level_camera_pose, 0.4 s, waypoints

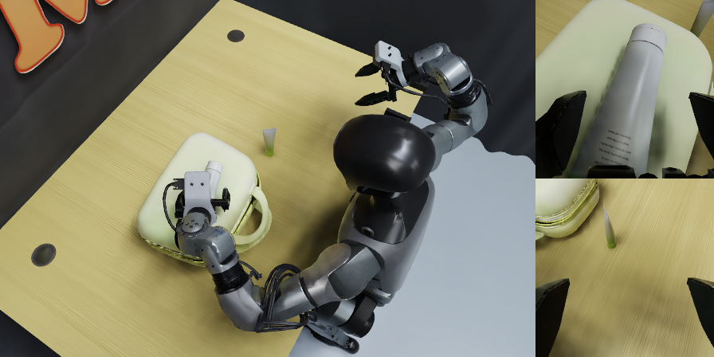R 216 702 599, -80 59 7, 13 5 99, 82. L -135 769 365, 1 57 82, 100 0 -1, 77. Camera 967, 0 89 46, 100 0 0
R554676400420559507513505599082 L466692341501557582600500499077

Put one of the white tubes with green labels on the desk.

L466697347501558582600500499076
